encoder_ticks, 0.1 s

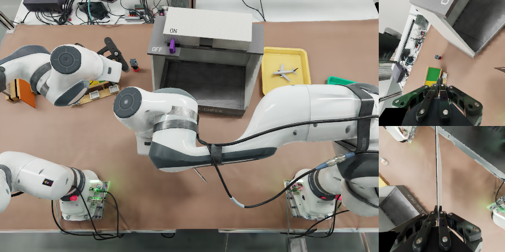R joints 70 21 12 -84 -11 98 -137, 134 101 314, 9 -13 -99, -66 73 -15, 4. L joints -19 -35 -13 -156 19 146 14, 414 338 323, 52 6 -85, -72 -50 -48, 0. Camera -88 16 1042, 35 1 -94, 0 -100 -1
2843,2285,2190,1092,1927,3159,484,4,1835,1647,1899,278,2268,3711,2205,0

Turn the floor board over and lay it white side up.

2833,2269,2197,1072,1926,3180,497,0,1835,1647,1899,278,2268,3711,2205,0
